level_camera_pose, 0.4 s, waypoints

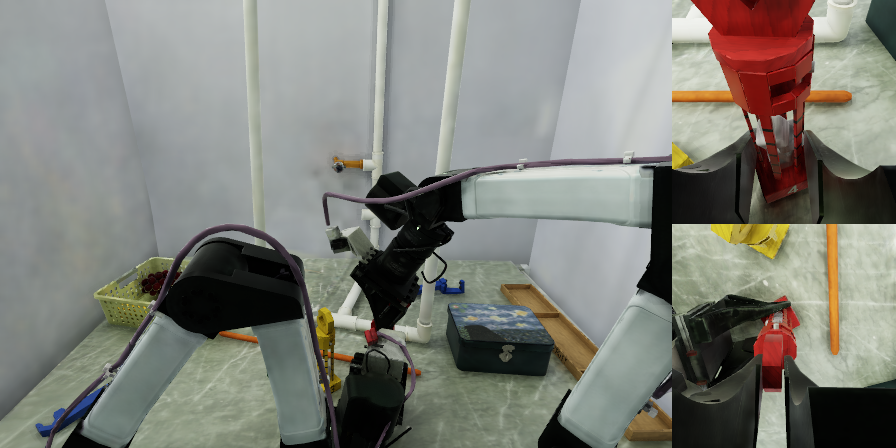R 76 363 513, -45 87 19, 39 1 92, 12. L 82 481 513, 25 5 97, 97 2 -25, 32. Camera 520, 0 35 94, 100 0 0
R519591378455587519539501592012 L520620378525505597597502475032

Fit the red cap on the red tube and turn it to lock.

R520591378460586532563501578000 L521620378525505597597501475026
